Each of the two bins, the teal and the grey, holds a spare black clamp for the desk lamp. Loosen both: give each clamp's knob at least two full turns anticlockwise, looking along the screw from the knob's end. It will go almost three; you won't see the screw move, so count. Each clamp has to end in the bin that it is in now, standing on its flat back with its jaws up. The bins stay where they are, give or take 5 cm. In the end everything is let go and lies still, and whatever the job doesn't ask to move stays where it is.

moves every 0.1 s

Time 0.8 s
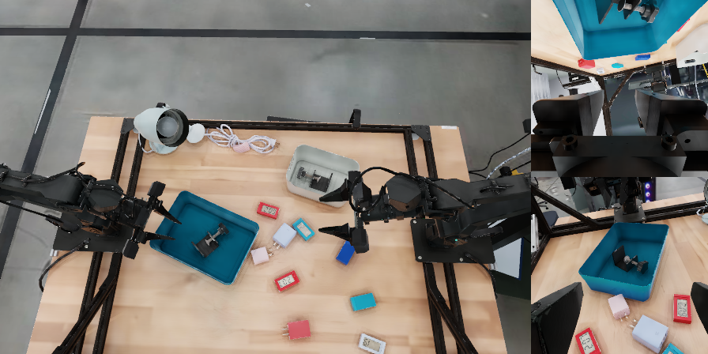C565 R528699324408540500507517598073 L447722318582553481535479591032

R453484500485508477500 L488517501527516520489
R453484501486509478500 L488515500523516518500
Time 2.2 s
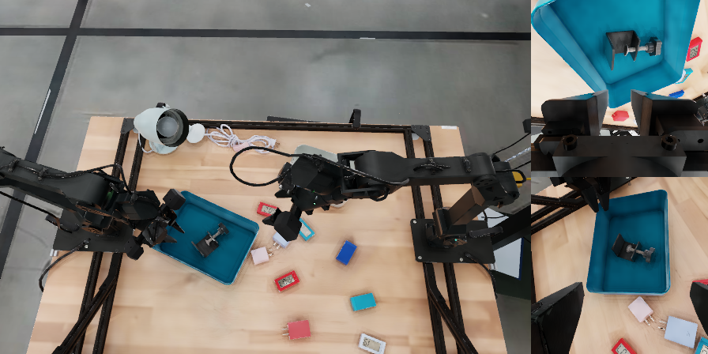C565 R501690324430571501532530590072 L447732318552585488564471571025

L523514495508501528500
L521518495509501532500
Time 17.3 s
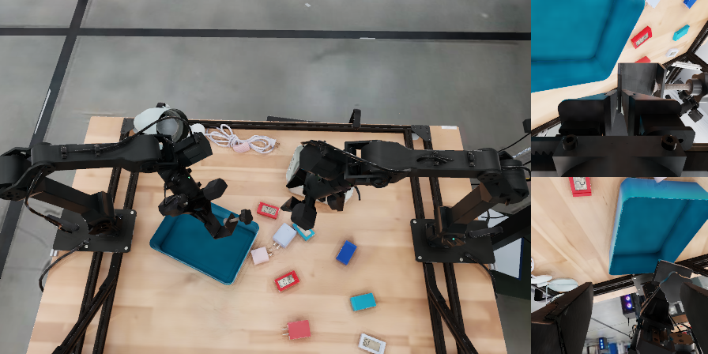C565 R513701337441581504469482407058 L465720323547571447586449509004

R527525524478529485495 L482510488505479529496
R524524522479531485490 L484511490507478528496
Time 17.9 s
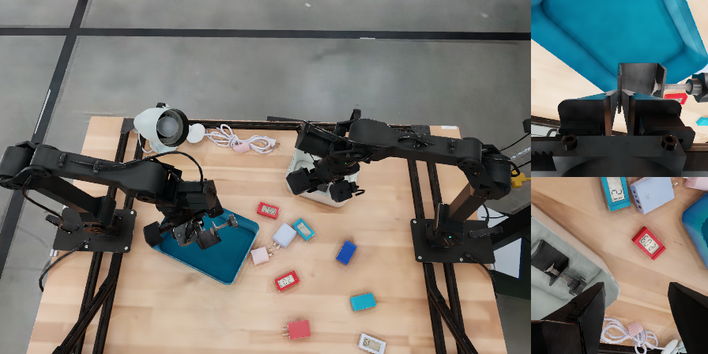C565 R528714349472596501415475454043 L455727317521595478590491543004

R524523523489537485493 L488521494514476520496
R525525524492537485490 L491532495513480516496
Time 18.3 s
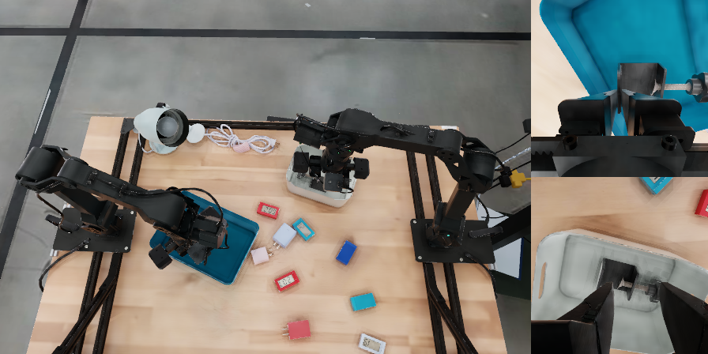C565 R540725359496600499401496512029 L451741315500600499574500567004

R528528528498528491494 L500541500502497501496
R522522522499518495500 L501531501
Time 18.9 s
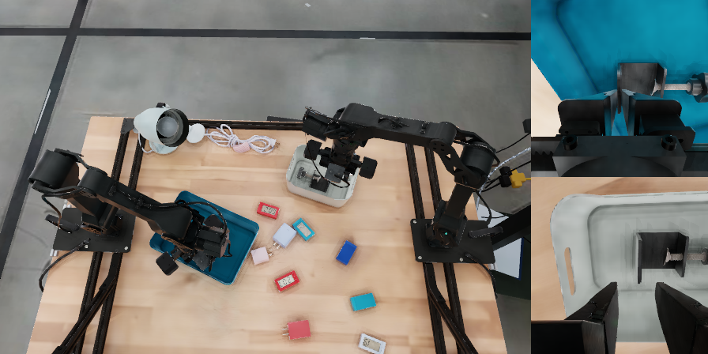C565 R549733367504600498406504535025 L451754315501600500574499568004

R498498500 L500502501
R498499500
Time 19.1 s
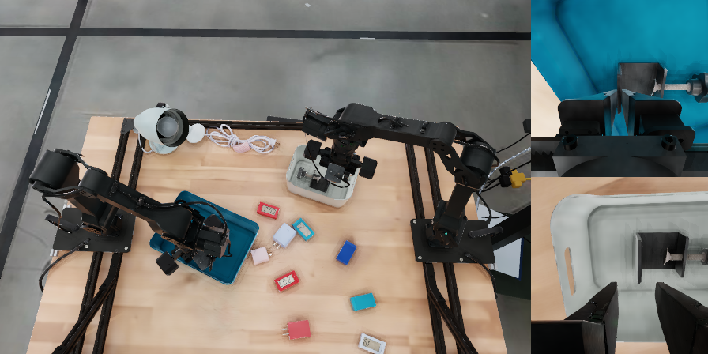C565 R549733367503600498406504535025 L451754315501600500574499568004

hold
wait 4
R499511502 L499500500501501501521
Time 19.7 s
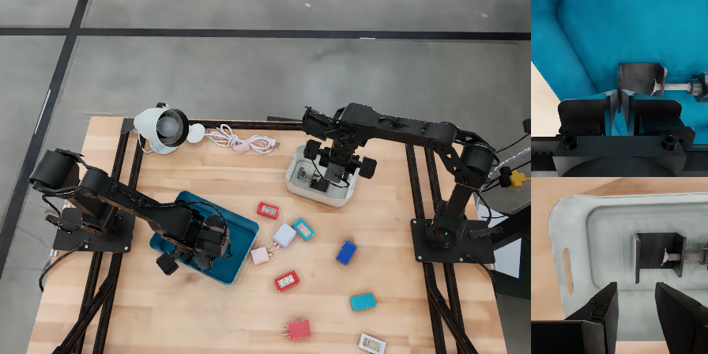C565 R548733367503600498406503535025 L451754315501600500574500568006

R497523504 L500501500501500500521
R497536504 L499489500500500500516
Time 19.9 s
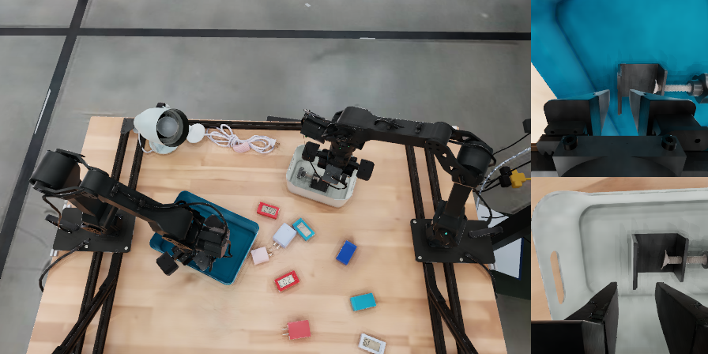C565 R548739368503600498406503535025 L451754315501600501574499567023

R497543503 L499476500
R499537501 L503457501500504499500
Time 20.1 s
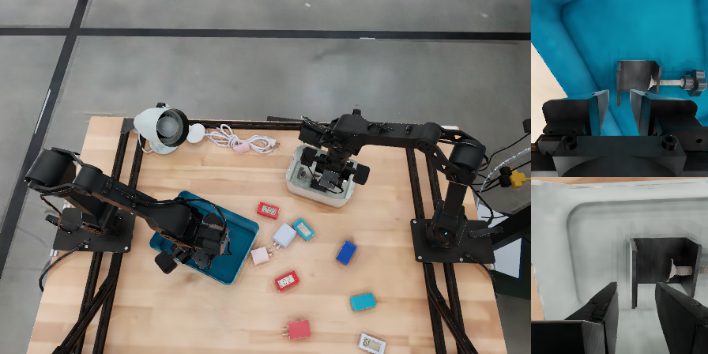C565 R547747369502600498406503535025 L451748315501600501574499567024

R500527501 L505445501500507497500
R499516500 L512446503500520492500
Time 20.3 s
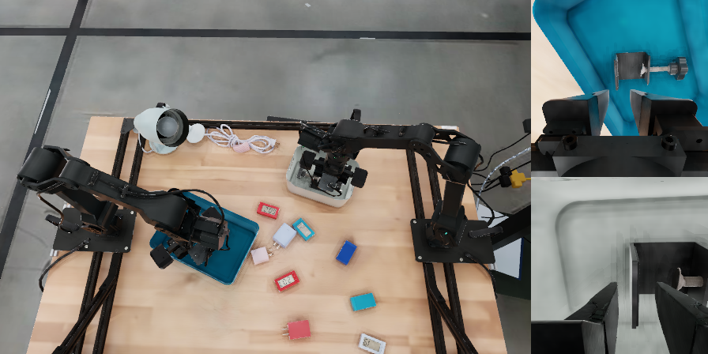C565 R547752369502600498406503535025 L452737316503600500579497561024

R500511500 L517454505501532489500
R500505500500500501474 L523463506503539486506
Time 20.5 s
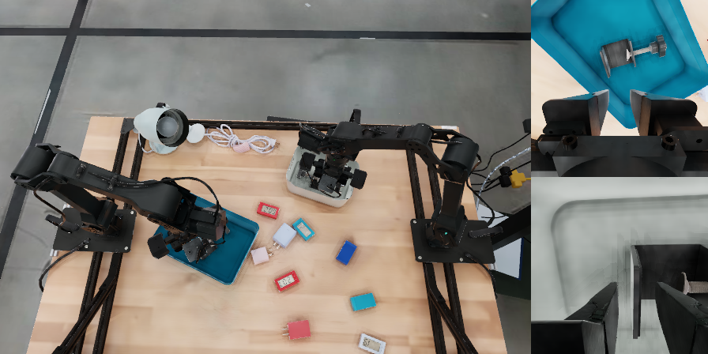C565 R547753369502600498406503535019 L457728317512599498591490540025

R501504500500500500474 L525468507504540485506
R501502499500500500487 L529473508506539484510
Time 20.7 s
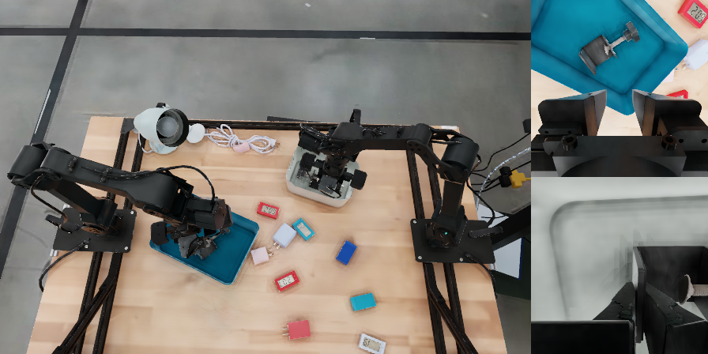C565 R547754369502600498406502535004 L461724318519598497596482521029

R501501500 L532474508508538484507
L534476508508532486511
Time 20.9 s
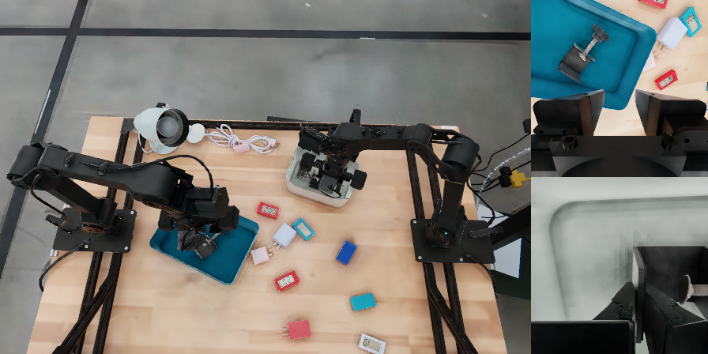C565 R547754369502600498406502535004 L467719320529596495596471494035

L535477510508526488508
L529482508505515492509
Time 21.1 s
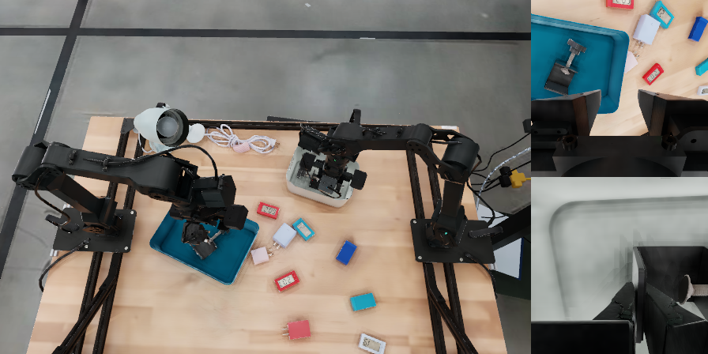C565 R547754369502600498406502535004 L476714323537593493589463472043

L522487506502507496505
L511493502
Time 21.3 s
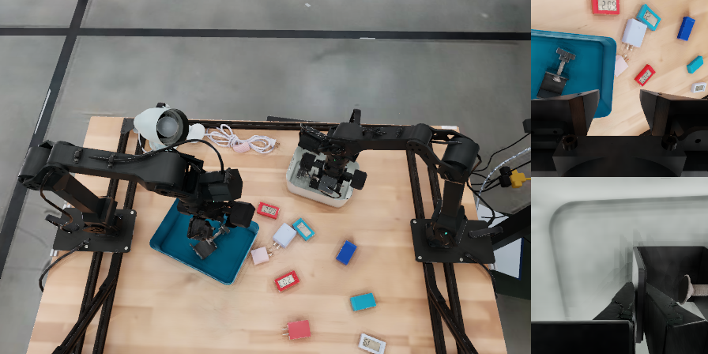C565 R547754369502600498406502535004 L480712324538592492587461469047

L504497500
hold
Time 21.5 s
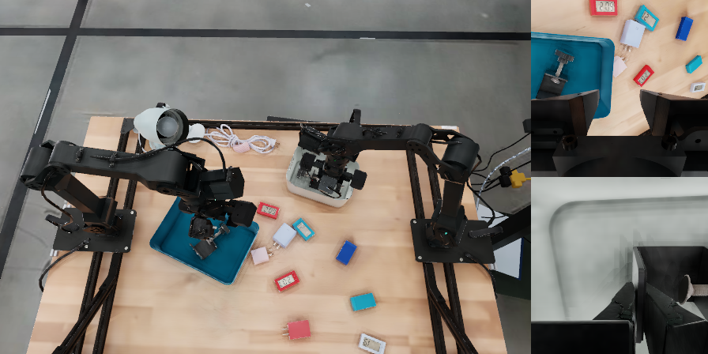C565 R547754369502600498406502535004 L481712324538592492587461468047

hold
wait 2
R500490500
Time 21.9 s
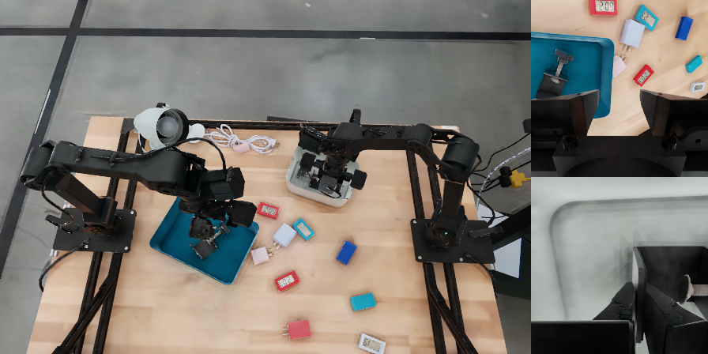C565 R547754369502600498406502535004 L481711324538592492587461468047

R500479500
R500459499
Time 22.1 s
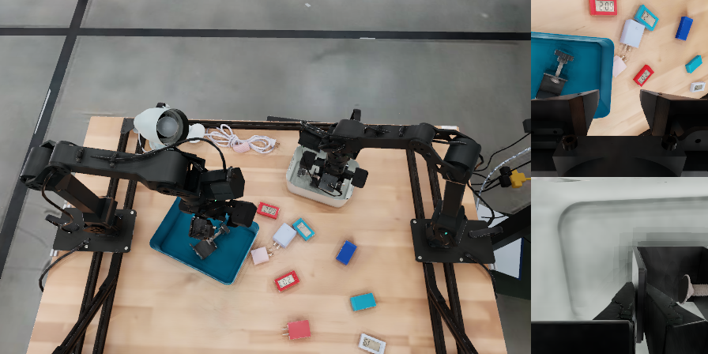C565 R547749369503600498406503535004 L481711324538592492587461468047

R500445499
R497440495496497506496 L507495504501501499505
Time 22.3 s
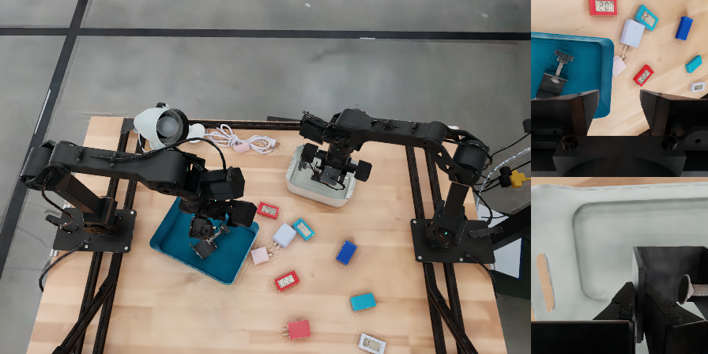C565 R547738368502600497406503535004 L481711324538592492587461468047

R495442488491495510496 L514490509501502498505
R490456480485492517496 L522485514507511493507
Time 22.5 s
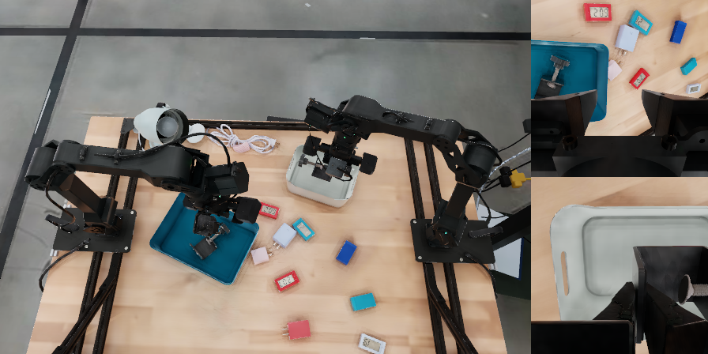C565 R546727366494599489405498531004 L485709326540591493585460465052

R488469474481490522496 L527483517512520489500
R487481470480487526496 L529482517518529485507
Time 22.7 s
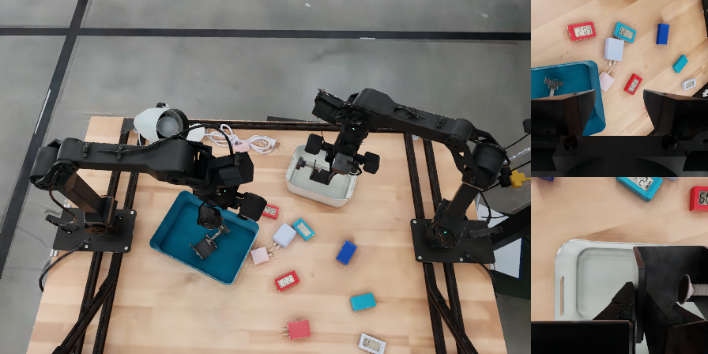C565 R544722360480594474404487526004 L491705330547588494574457448056

R487485470481487527496 L528482518521532484505
R486490468483486529496 L527483516525533484507
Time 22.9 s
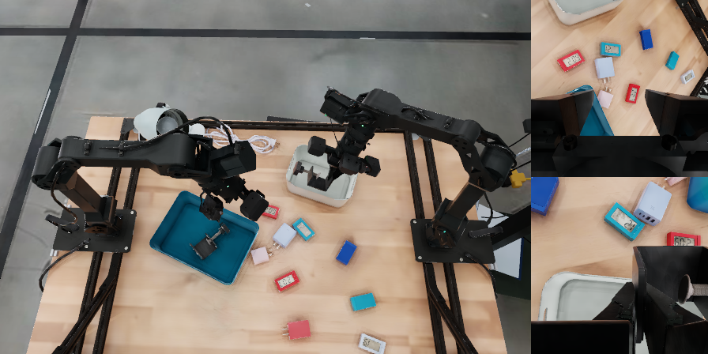C565 R542721356469588463406476522004 L495703333553584494560458432059

R486492467485485531496 L527483516527532484500
R486495466491483530496 L531486516527529485507
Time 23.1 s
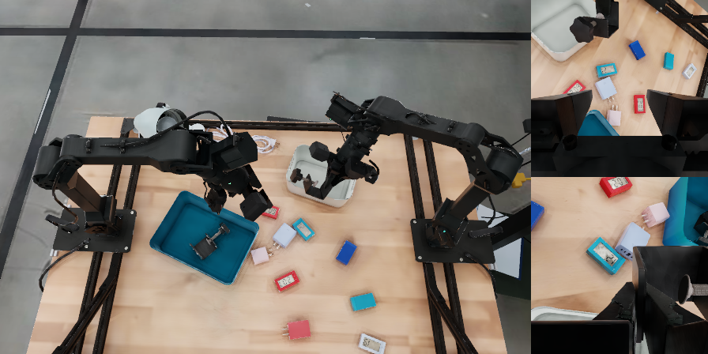C565 R538719348453571448413454515004 L503698337563577496532469410064

R485496466496483529496 L534490517527526486500
R488497472501487522496 L533502511519518491505
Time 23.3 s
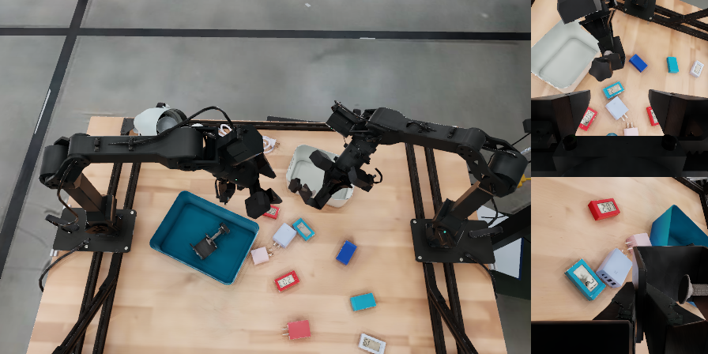C565 R535719341447561441421439507004 L510697340569572497514483402068

R491497479504490515496 L532514506511510495500
R495497489503495508496 L524517501504504498500
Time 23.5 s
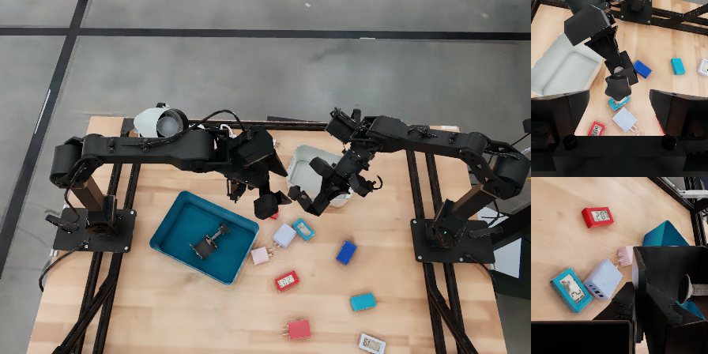C565 R534719338446558440426433502004 L516700341571570497508488401069

R498497496501498503496 L517515499
R500497500 L511510499
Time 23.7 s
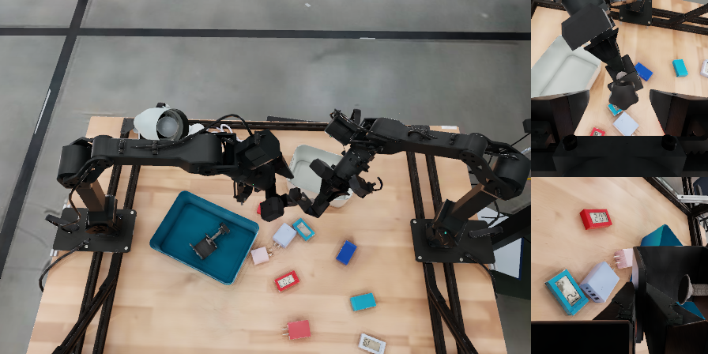C565 R534719337445558439427431501004 L519702341571570497507489401069

R499498500 L508508500
R499498500 L504504500
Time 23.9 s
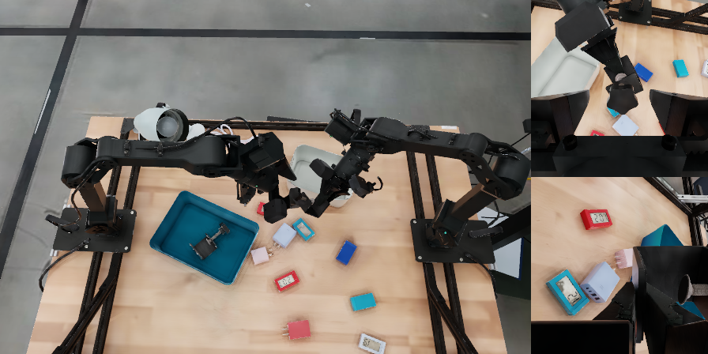C565 R534719338445558439427432501004 L521704340571570497507489401069

L501502501
L500500500
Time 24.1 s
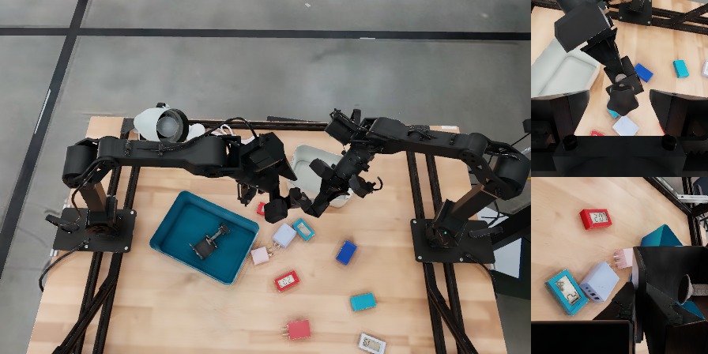C565 R534719338445558439427431501004 L521704340571570497507489401069

hold
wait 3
L500500500502501500460
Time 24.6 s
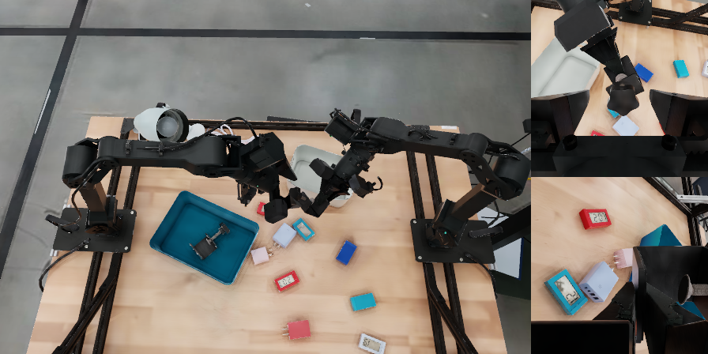C565 R533719338445558439427431500004 L521704340571570497507489401063

R500500500 L501500500503503500460
L500500500502502500465
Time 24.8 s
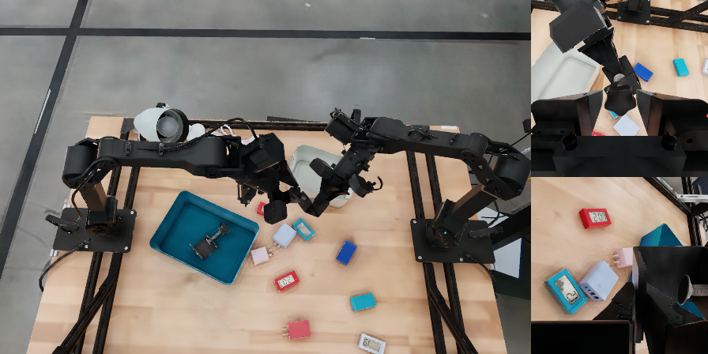C565 R534719338445558440427431501004 L521704340571570497505490401038

L500500501501501500484
R500500499501502500496 L500500501487488500488
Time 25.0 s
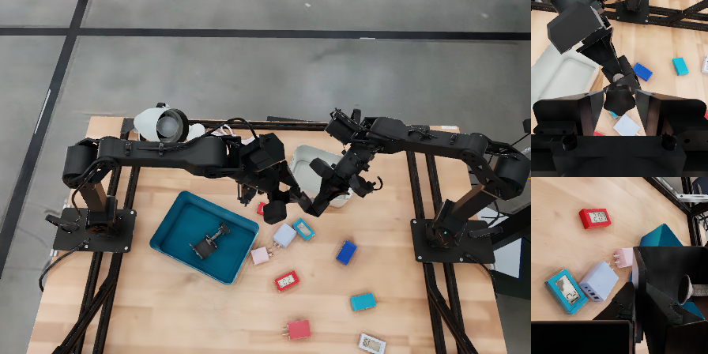C565 R534719338445558440427431501004 L521704340571570496506489401035

R500499499503503500496 L500500502474475501488
R500500499505504500496 L500500502456458502488
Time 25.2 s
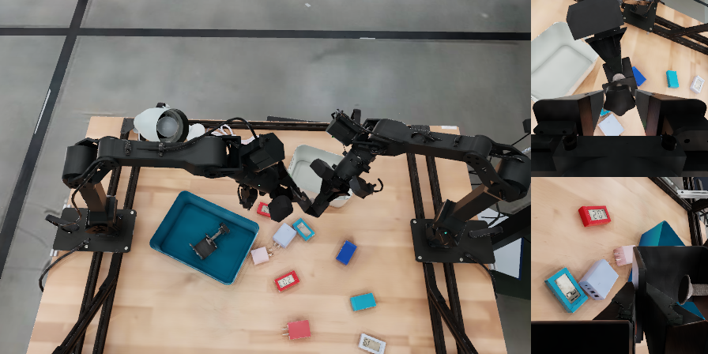C565 R534719337444559443427431501004 L521704340571570496527468409035

R500500500505506500496 L500500502446449502490
R500500500506507500496 L500500501440444502490
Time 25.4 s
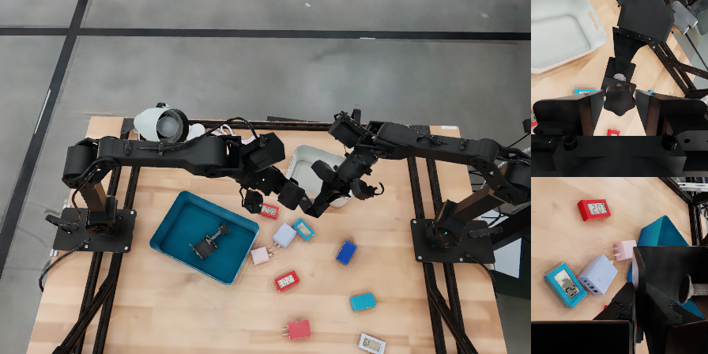C565 R534719337441561447428431500004 L520705340571570497557439445035

R500501501506507500496 L500500500441444502490
R500500502506507500496 L500500501442444502490
